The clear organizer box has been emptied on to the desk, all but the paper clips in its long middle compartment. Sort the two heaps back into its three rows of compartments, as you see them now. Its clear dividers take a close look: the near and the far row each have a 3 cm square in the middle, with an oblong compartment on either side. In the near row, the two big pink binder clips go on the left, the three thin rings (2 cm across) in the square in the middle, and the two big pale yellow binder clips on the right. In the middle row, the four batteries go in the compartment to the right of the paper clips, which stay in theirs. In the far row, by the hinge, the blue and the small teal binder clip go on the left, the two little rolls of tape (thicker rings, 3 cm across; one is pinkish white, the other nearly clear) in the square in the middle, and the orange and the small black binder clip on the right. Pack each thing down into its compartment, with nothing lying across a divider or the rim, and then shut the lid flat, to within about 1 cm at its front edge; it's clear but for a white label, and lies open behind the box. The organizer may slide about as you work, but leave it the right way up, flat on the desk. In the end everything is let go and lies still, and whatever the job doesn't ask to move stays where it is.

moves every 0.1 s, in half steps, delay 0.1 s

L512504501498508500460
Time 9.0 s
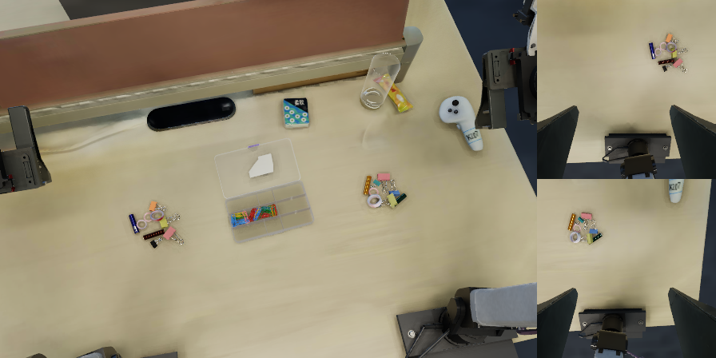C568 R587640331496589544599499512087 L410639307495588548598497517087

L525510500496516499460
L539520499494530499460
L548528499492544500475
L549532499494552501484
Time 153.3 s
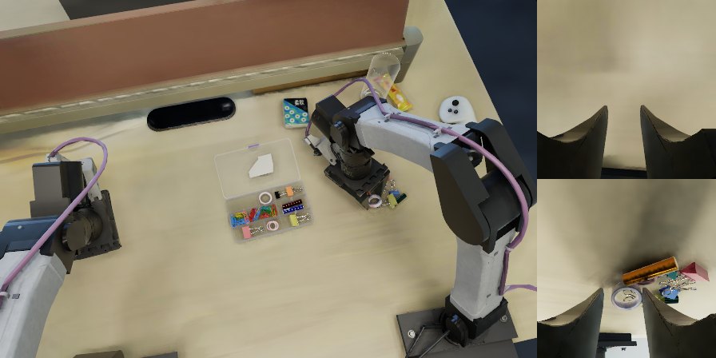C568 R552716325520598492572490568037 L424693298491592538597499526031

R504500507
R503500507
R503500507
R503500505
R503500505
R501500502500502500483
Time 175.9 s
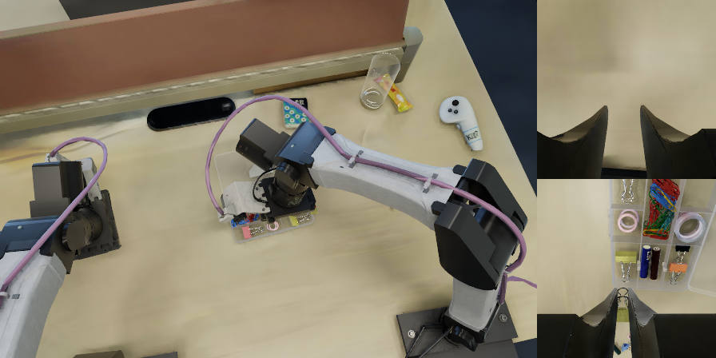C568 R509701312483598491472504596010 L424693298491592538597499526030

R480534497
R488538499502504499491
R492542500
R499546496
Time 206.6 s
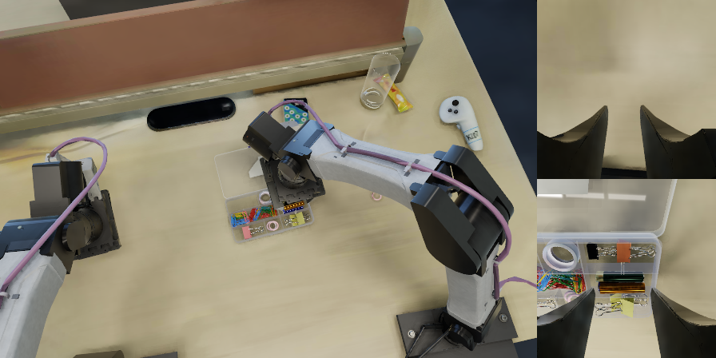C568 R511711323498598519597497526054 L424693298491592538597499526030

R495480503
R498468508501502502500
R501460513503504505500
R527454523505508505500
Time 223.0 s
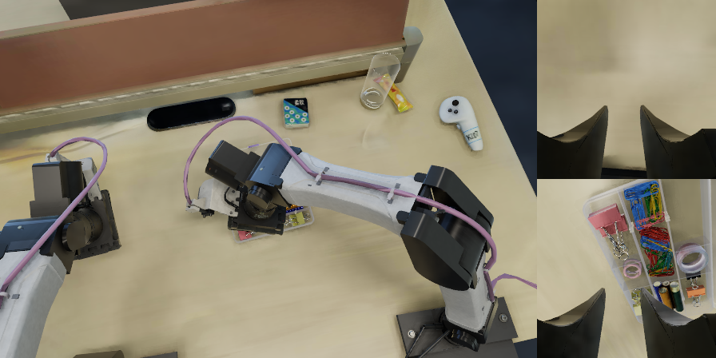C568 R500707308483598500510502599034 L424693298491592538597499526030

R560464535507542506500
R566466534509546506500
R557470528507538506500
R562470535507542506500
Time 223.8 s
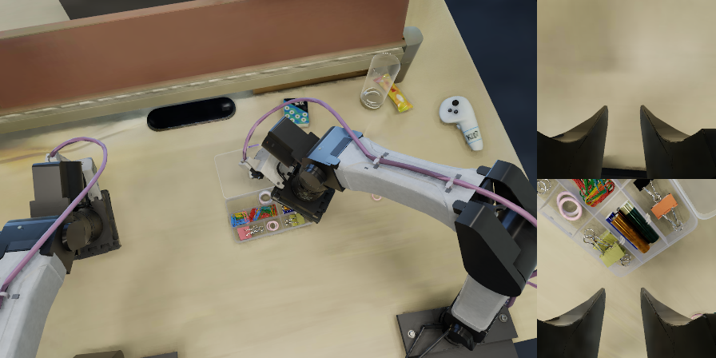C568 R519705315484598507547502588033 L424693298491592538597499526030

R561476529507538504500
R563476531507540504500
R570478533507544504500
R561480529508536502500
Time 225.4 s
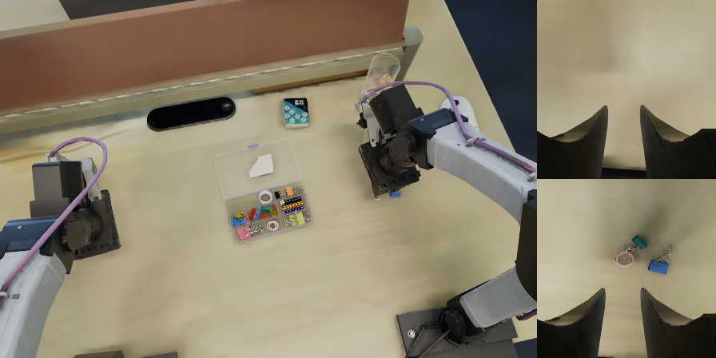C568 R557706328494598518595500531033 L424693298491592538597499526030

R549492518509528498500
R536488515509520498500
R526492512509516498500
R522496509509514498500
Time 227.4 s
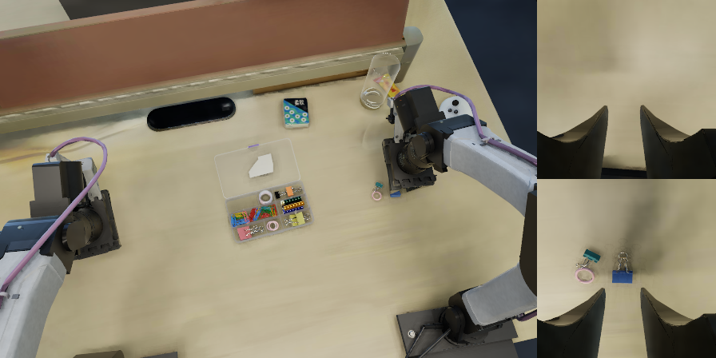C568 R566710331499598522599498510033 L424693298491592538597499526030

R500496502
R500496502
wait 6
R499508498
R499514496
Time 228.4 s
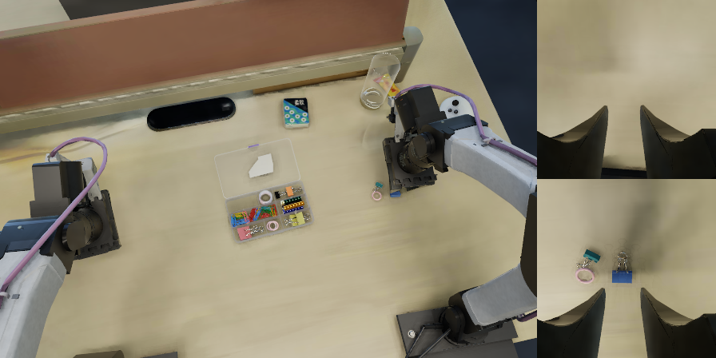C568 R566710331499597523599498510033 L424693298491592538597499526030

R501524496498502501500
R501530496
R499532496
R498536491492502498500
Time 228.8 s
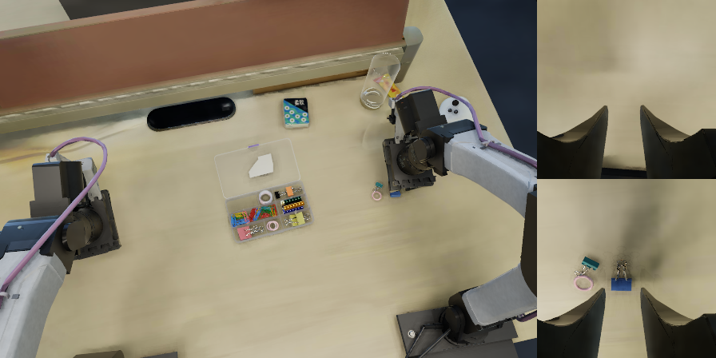C568 R566712332499597526600499510033 L424693298491592538597499526030

R498530491492502498500
R498526491492502498500
R499518494492500498500
R499518494492500498500
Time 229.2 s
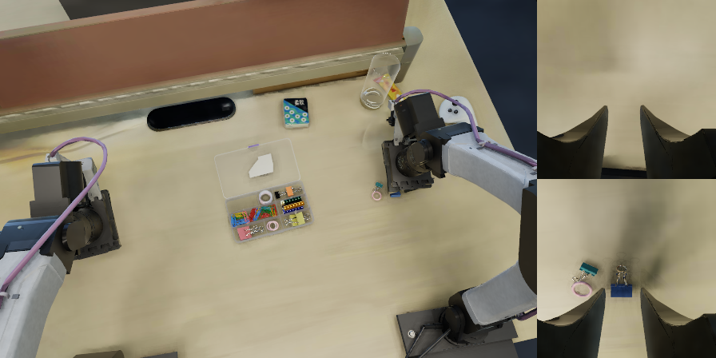C568 R566714332499597525600499509033 L424693298491592538597499526030

R499518494492500498500
R499516494494500499500
R499514494494500499500
R499510496
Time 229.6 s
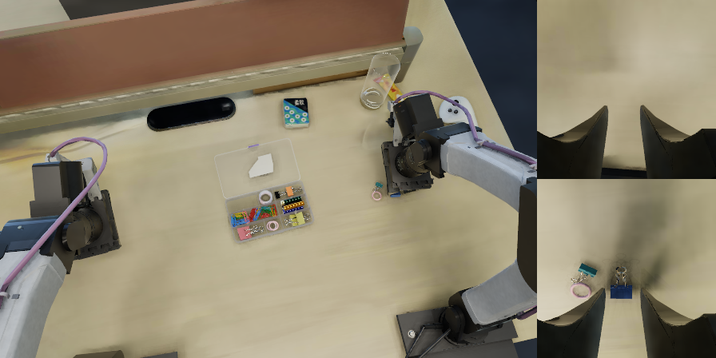C568 R566715332499597524600499509033 L424693298491592538597499526030

R499506498496500499477
R498504500498500500477
R496502499500500502488
R496502499500500502491
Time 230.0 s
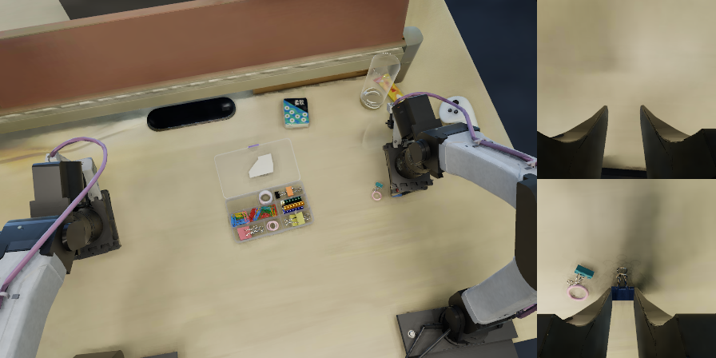C568 R567716331500597523600498508020 L424693298491592538597499526030

R496502499500500502491
R496502499500500502491
R496498499
R498496500
R498490500
R498484501
R498470501
R497456505
R494436515506498501490
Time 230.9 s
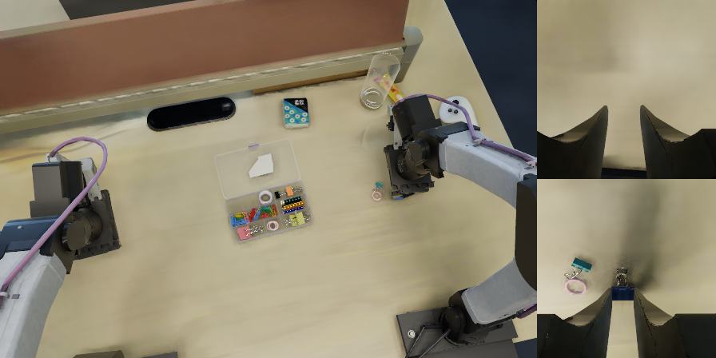C568 R567715329501598519600498508020 L424693298491592538597499526030

R495418519510498502490
R494416525514498503490
R494422525516498504490
R495444519514498503490
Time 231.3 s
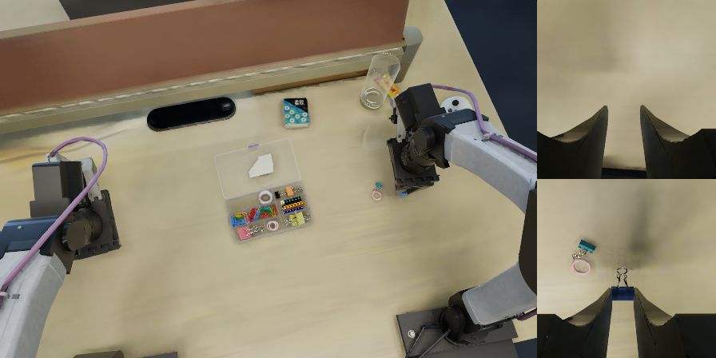C568 R567708329501598517600497508020 L424693298491592538597499526030

R497460514512498503490
R497468512510498502490
R497468512510498502490
R497468514510498502490
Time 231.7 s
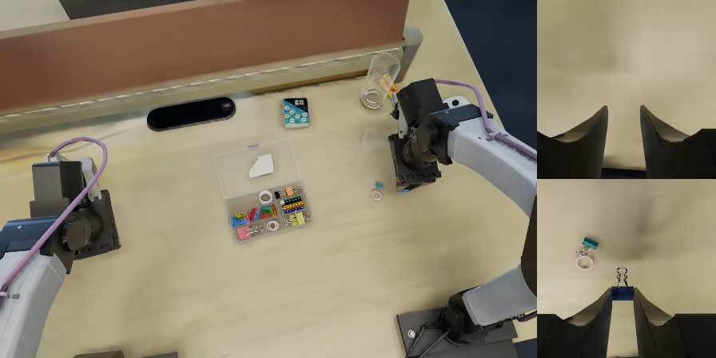C568 R567705330501598518600497508020 L424693298491592538597499526030

R497474512510498502490
R499484506506498501490
R500496500
hold
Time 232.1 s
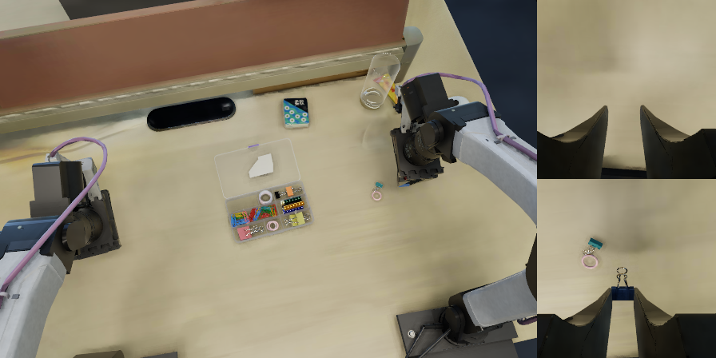C568 R566702331500597523600498508020 L424693298491592538597499526030

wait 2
R488498499500492500490
R474498498500484498490
R448496496500468498490
R429496496500456498490
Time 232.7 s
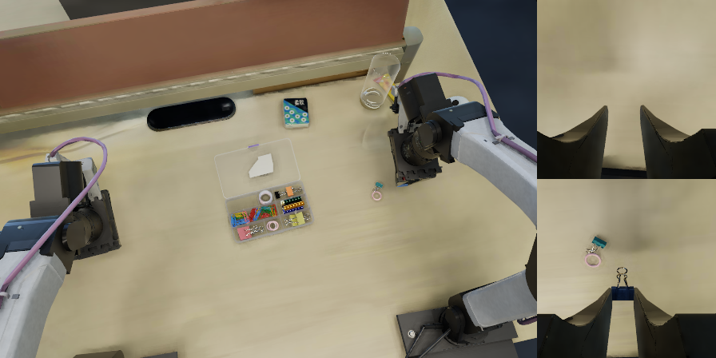C568 R564701331499597523599498512020 L424693298491592538597499526030

R421500494501450496490
R422508492499448496490
R420514489497448495490
R422516490497448495490
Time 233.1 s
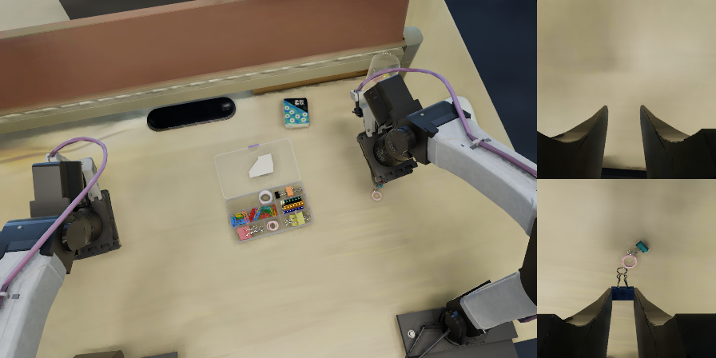C568 R551699331493597525593497537020 L424693298491592538597499526030

R420514489497446495490
R420516489497446493490
R420516489499446494490
R421518488499446494490
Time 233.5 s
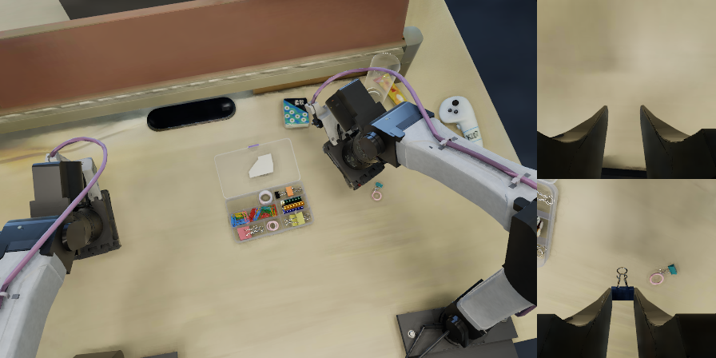C568 R537698329487596523578495562020 L424693298491592538597499526030

R423518488499446496490
R421520488499446496490
R421522488497446495490
R421524486497444493490
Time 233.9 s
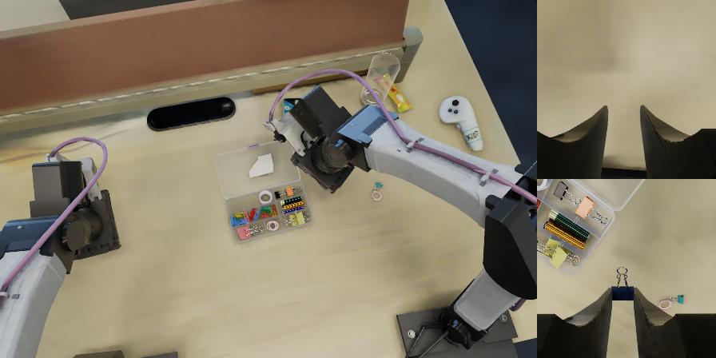C568 R524698328482596521558493581020 L424693298491592538597499526030

R421526486499444494490
R421526486499444496490
R422528484499444496490
R424530484499444496490
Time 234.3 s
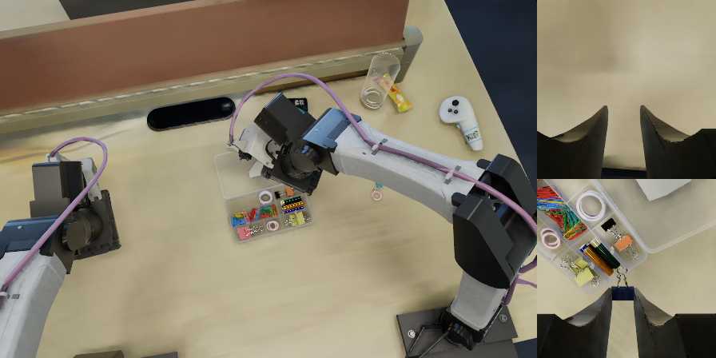C568 R511699327477596517534491594020 L424693298491592538597499526030

R424534484499442496490
R426536485499444496490
R448532486499458496490
R456534486499464496490
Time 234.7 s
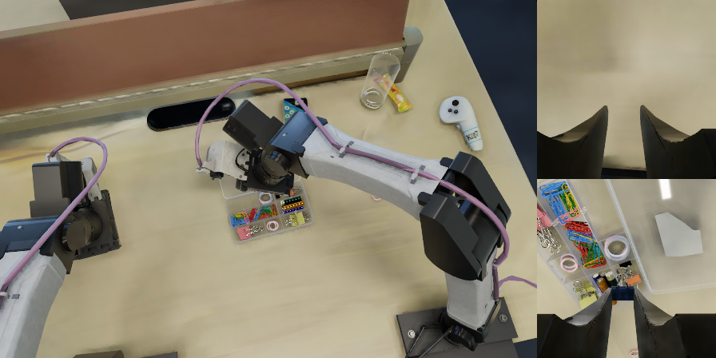C568 R499701325473596512507490599020 L424693298491592538597499526030

R460536486497466495490
R460540488497468497490
R466540486497472495490
R477542486497478495490
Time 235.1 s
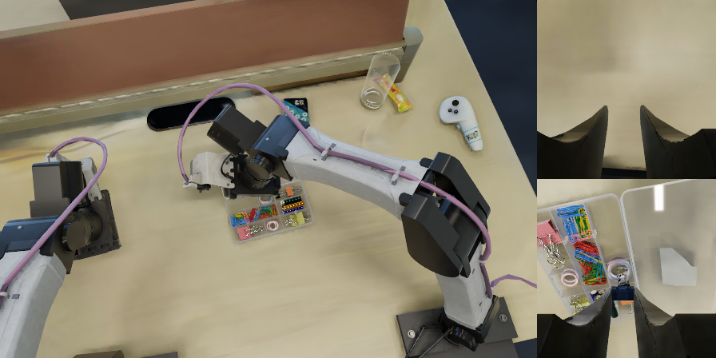C568 R493702325472596509491488599020 L424693298491592538597499526030

R482542488497482497490
R488546489495484497490
R488548489495486497490
R491550488495488495490
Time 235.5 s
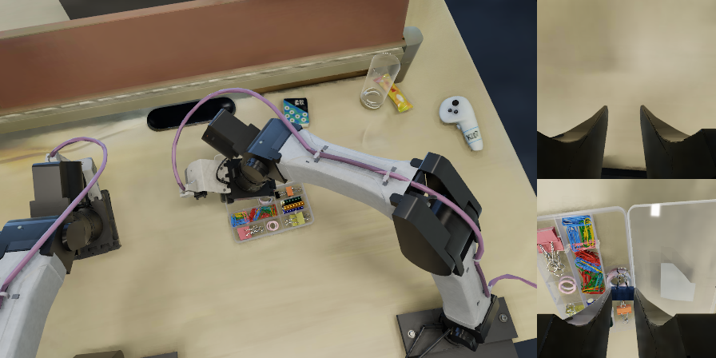C568 R491704325471595507483488598020 L424693298491592538597499526030

R491550488495488495490
R493544488495490497490
R495540486495492497490
R497536487495494497490
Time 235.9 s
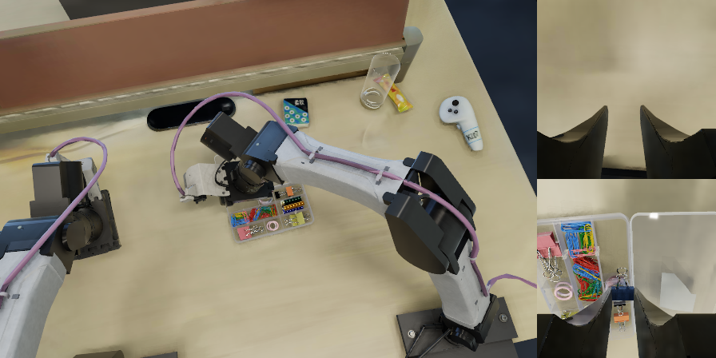C568 R490706325471595506480488597020 L424693298491592538597499526030

R499536485495496495490
R499536485495496495490
R501538486495498495490
R503534486495498495490
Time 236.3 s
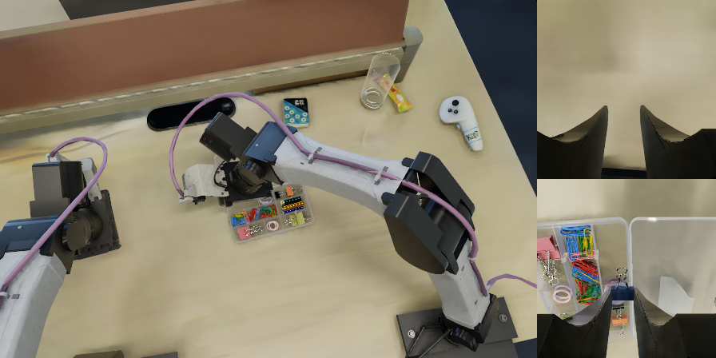C568 R489707325470595506478487597021 L424693298491592538597499526030

R507526489495498495490
R504514493
R503504497
hold
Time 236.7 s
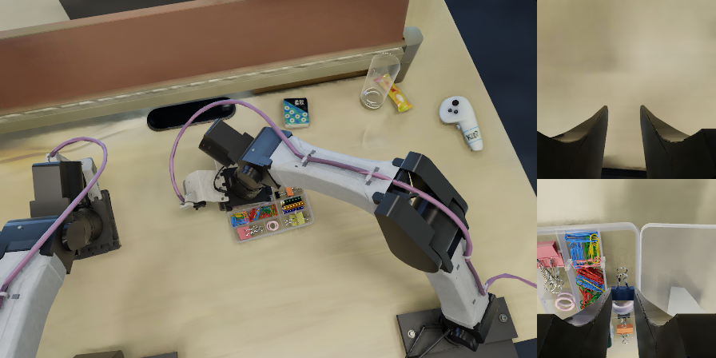C568 R489711323472596503477490597021 L424693298491592538597499526030

hold
hold
hold
R500498502
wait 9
R498498501500502500514
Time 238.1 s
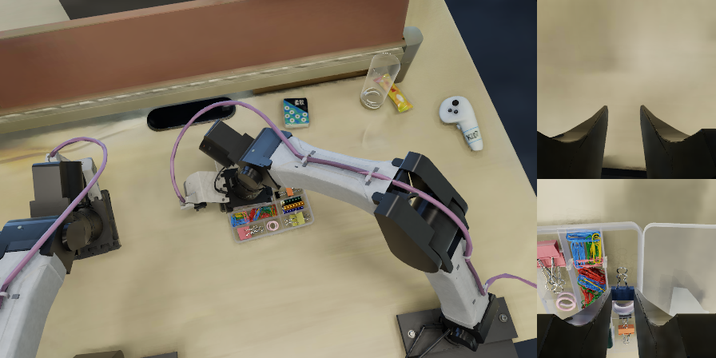C568 R489711323472596503477490597021 L424693298491592538597499526030

R498498501500502500509
R498498501500502500506
hold
hold
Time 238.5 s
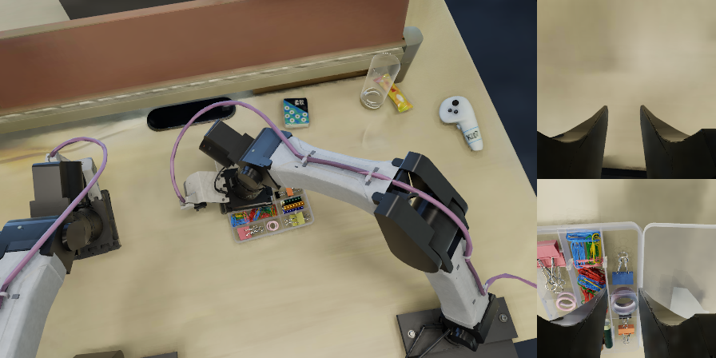C568 R489711323472596503477490597029 L424693298491592538597499526030

hold
hold
R500496502
R500496500
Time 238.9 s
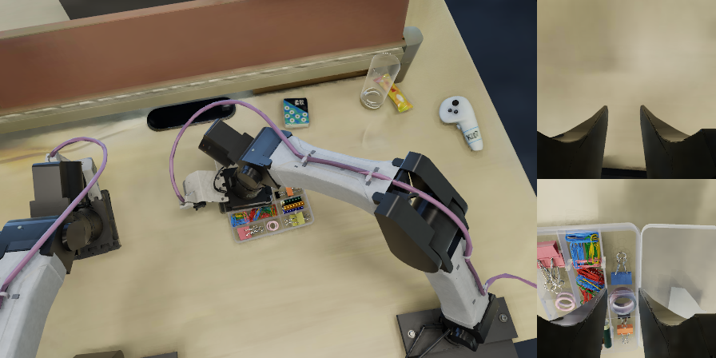C568 R489711323472596503477490597029 L424693298491592538597499526030

R500490500
R500486500
R506478501500508498500
R509472504500516498500
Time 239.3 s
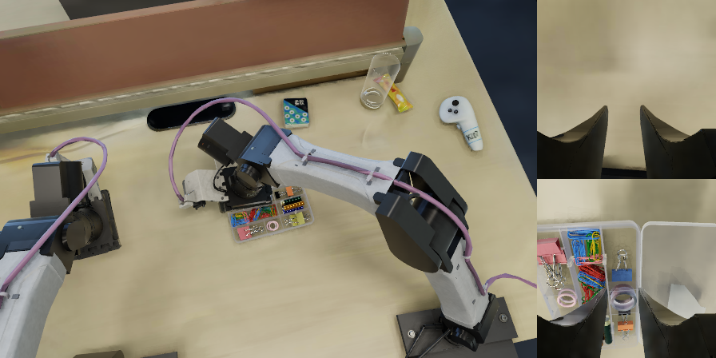C568 R489709323473596503477491597029 L424693298491592538597499526030

R529468509501532496500
R546466513503544495500
R564464515503554495500
R578460518503558495500
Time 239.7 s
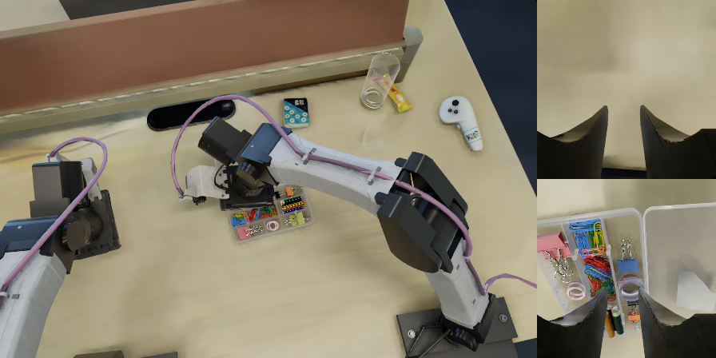C568 R492708322477597503489494599029 L424693298491592538597499526030

R587460523503562495500
R588466521504562493500
R589472517502562492500
R589476515500562492500
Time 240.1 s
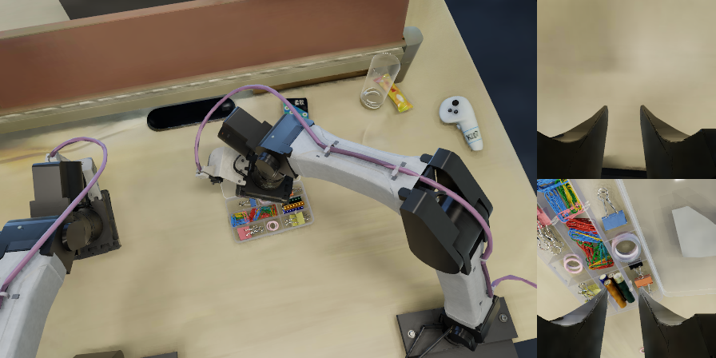C568 R503705324483598508516495599029 L424693298491592538597499526030

R590476517499562494500
R589478517501562494500
R589478515501560494500
R588480510499560494500
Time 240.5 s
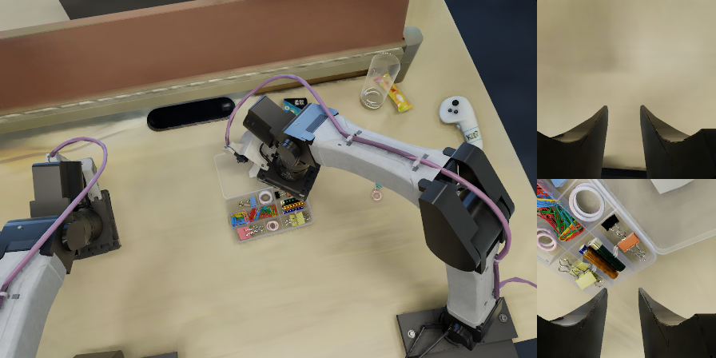C568 R515704326491599509544496590029 L424693298491592538597499526030

R590482511499560496500
R590484511499560496500
R590486509499560496500
R588488508499558496500
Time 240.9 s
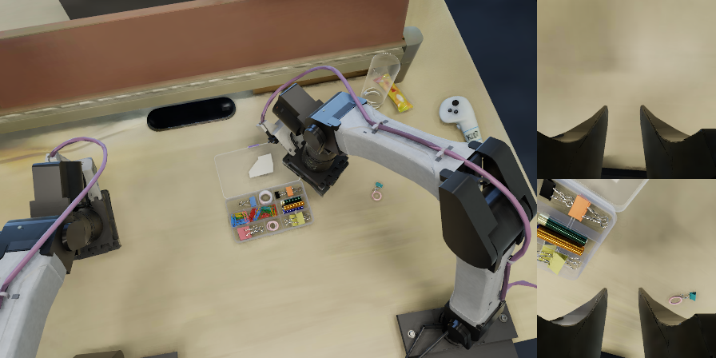C568 R527704328496600507568498573029 L424693298491592538597499526030

R587490506499558496500
R587492504497558495500
R587494504497558497500
R585496504497556497500
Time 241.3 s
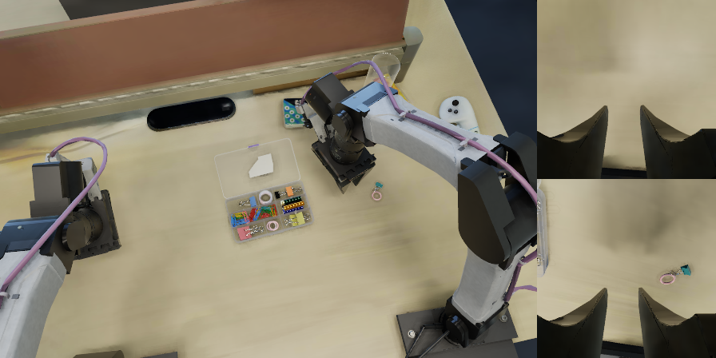C568 R539705330500600504586498551029 L424693298491592538597499526030

R562494500500542498500
R552496496500536500500
R548496495500532500500
R550498495500534500500
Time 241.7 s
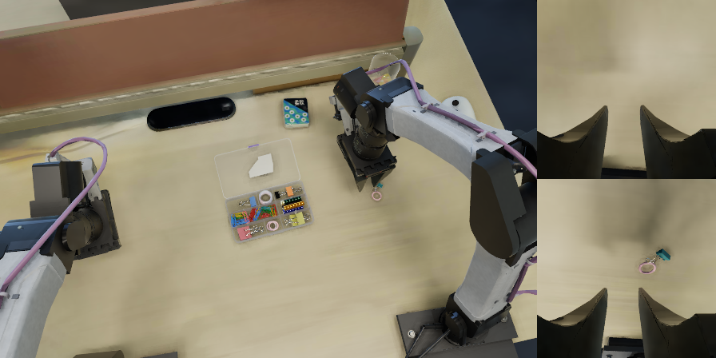C568 R549706331502600500595498531029 L424693298491592538597499526030

R542498497500528500500
R530500497502522500500
R521504499504516501500
R517508496502514500500
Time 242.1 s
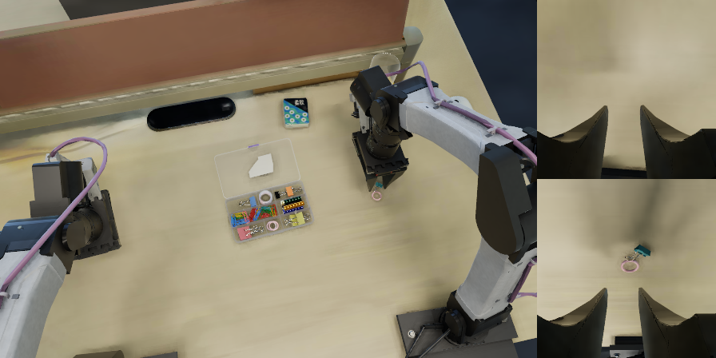C568 R554708331503600498598498519029 L424693298491592538597499526030

R515510495502514500500
R515512495502514500500
R518516494500514500500
R518512494500512500500
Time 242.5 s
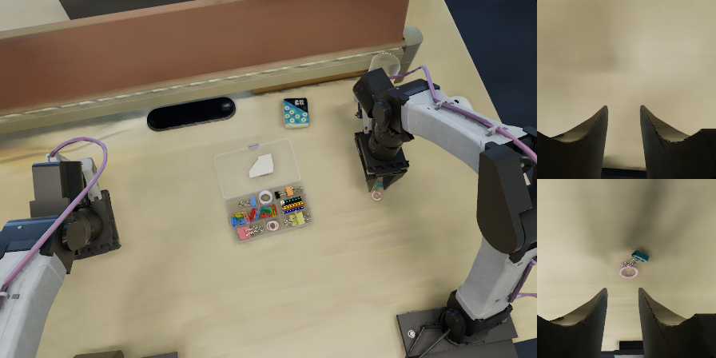C568 R554709331502600499599498514029 L424693298491592538597499526030

R516508493500508500500
R514506493500506500500
R512504493
R514504493
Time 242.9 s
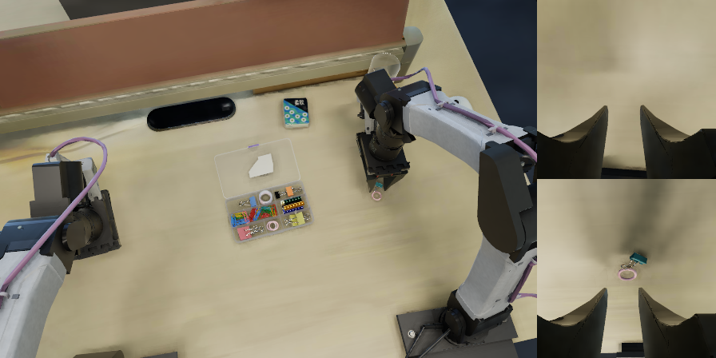C568 R555710331502600499599498512029 L424693298491592538597499526030

R514504493
R511500496
R504496499
R501492502
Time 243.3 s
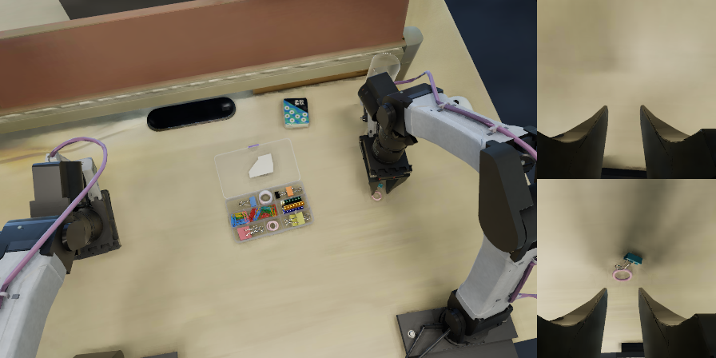C568 R556712330502600497599498510029 L424693298491592538597499526030

R501492502
R500492502
R500496502
hold
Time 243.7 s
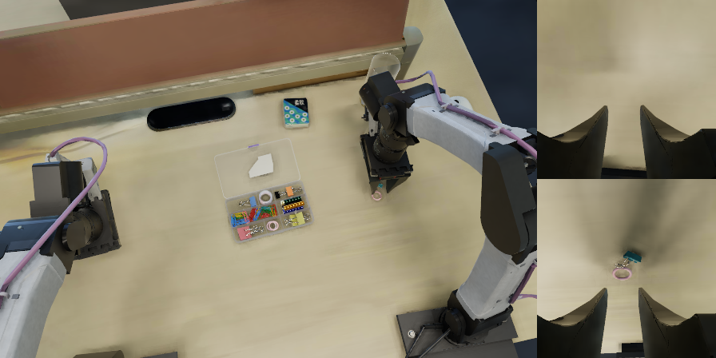C568 R556711330502600499599498510029 L424693298491592538597499526030

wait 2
R500508498
R501516496
R501526496
R501532496
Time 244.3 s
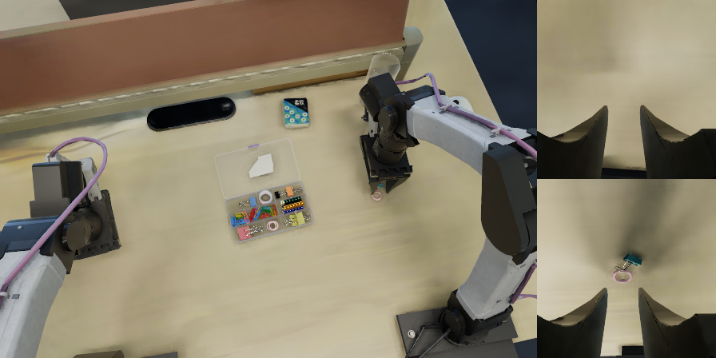C568 R556712330501600500600499510029 L424693298491592538597499526030

R501534496
R502536492494500499500
R502530492493500496500
R502526492491500496500
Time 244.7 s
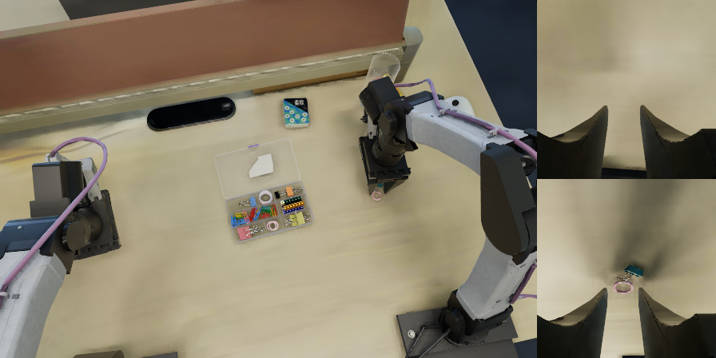C568 R556714331500600502600499510029 L424693298491592538597499526030

R502524492491500496500
R501520494492500498500
R501518494492500498500
R501518494494500499500
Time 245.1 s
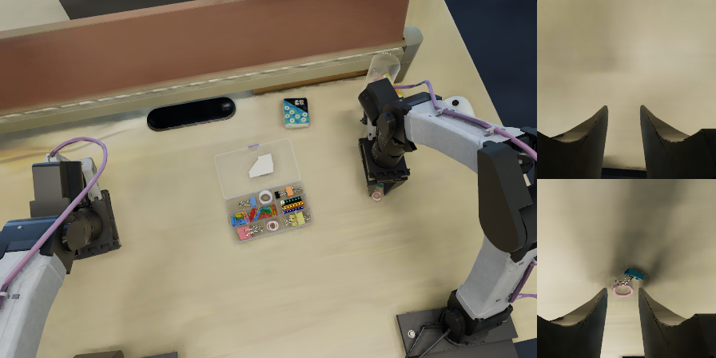C568 R556716331501600501600499510029 L424693298491592538597499526030

R501514496
R500506498
R500506500498500500482
R500506500498500500482
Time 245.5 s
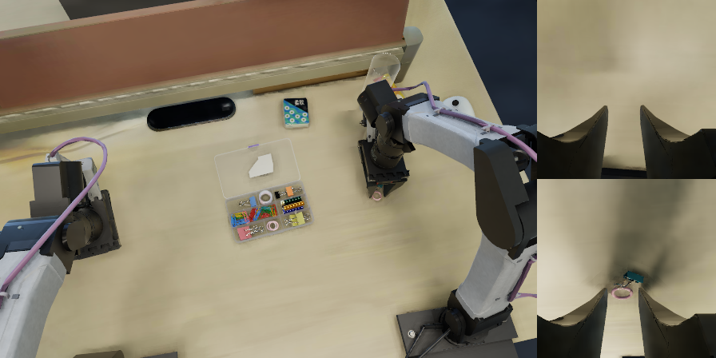C568 R556717330502600499600499510026 L424693298491592538597499526030

R498506500498500500490
R498506500498500500492
R498506500498500500492
R498506500498500500492
R498504500
R498502500
R498496500
R498492500
R498484500
R498478501
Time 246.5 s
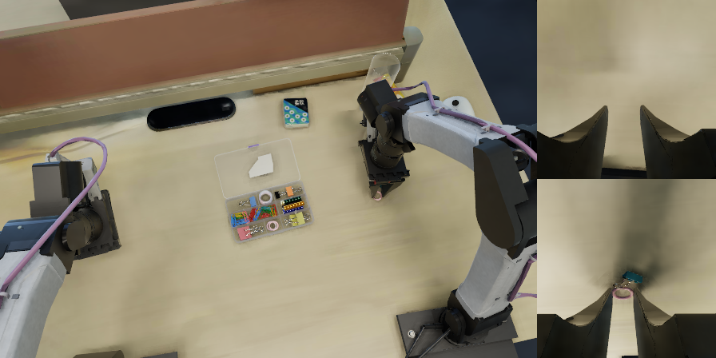C568 R556717330502600499600498510020 L424693298491592538597499526030

R497460505
R495446511
R492432515508500502490
R492424517509500504490
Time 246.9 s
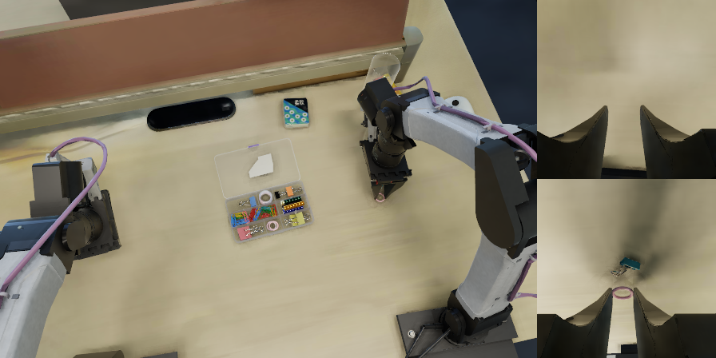C568 R557714329504600494599497510020 L424693298491592538597499526030

R492424519511500505490
R492430519513500505490
R494446517513500505490
R495458513511500505490
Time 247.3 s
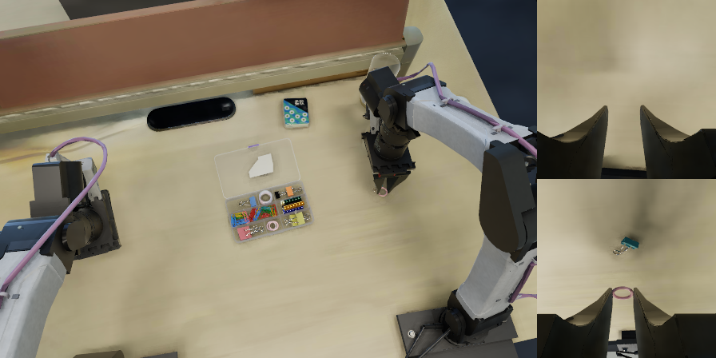C568 R557707329504600494600497509020 L424693298491592538597499526030

R495464511511500505490
R495466511511498505490
R495466511512500503490
R495466511512500503490
R495470511510500502490
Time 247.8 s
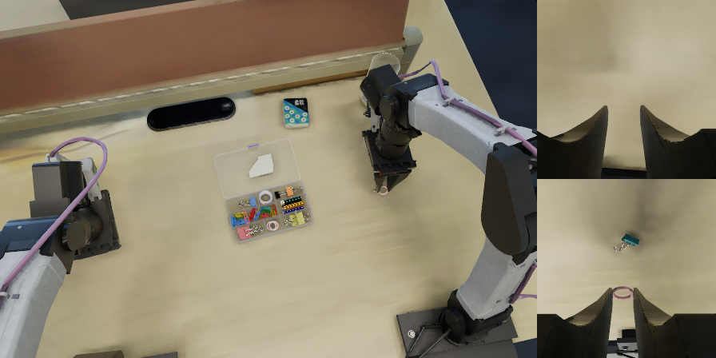C568 R556705330503600496600498509020 L424693298491592538597499526030

R496484507
R498496501
hold
hold
